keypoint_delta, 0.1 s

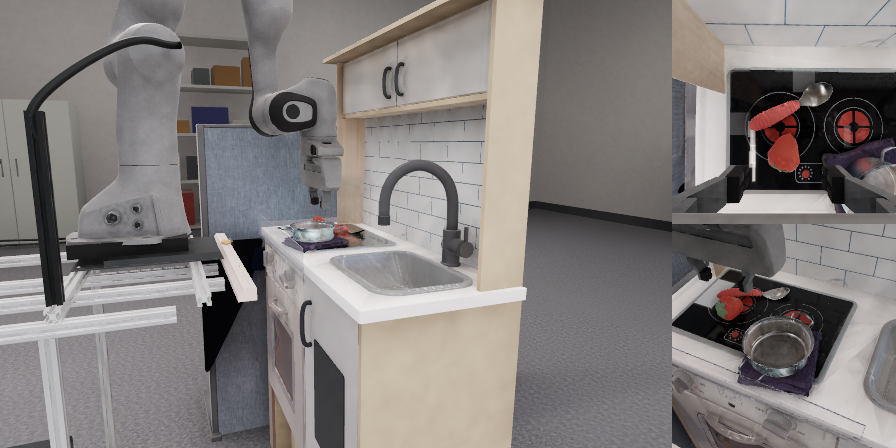R -40 141 1105, 0 100 0, 34 0 -94, 62. Camera 215, 0 17 98, 100 0 0

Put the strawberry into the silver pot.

R498522499501501495498501504
